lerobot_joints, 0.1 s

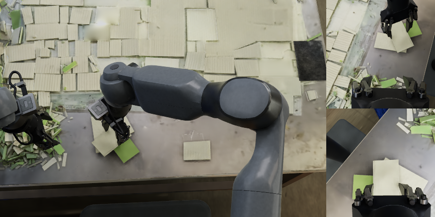R joints 34 79 -93 78 39 -15 -57, 425 71 27, -19 16 -97, 77 64 -4, 60. L joints -75 -50 133 -109 -76 24 28, 420 223 132, 9 -24 -97, -95 -31 -1, 73. Camera 99 -66 1251, 32 -1 -95, -5 -100 0
{"right_j1.pos": 34.3, "right_j2.pos": 79.4, "right_j3.pos": -93.2, "right_j4.pos": 78.5, "right_j5.pos": 39.3, "right_j6.pos": -15.0, "right_j7.pos": -57.3, "right_grip.pos": 67, "left_j1.pos": -75.5, "left_j2.pos": -50.2, "left_j3.pos": 132.9, "left_j4.pos": -109.0, "left_j5.pos": -76.3, "left_j6.pos": 24.3, "left_j7.pos": 27.7, "left_grip.pos": 82}

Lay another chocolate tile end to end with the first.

{"right_j1.pos": 36.0, "right_j2.pos": 78.1, "right_j3.pos": -92.6, "right_j4.pos": 80.0, "right_j5.pos": 40.1, "right_j6.pos": -16.0, "right_j7.pos": -57.9, "right_grip.pos": 50, "left_j1.pos": -74.1, "left_j2.pos": -55.1, "left_j3.pos": 131.6, "left_j4.pos": -108.3, "left_j5.pos": -71.4, "left_j6.pos": 21.9, "left_j7.pos": 30.9, "left_grip.pos": 83}
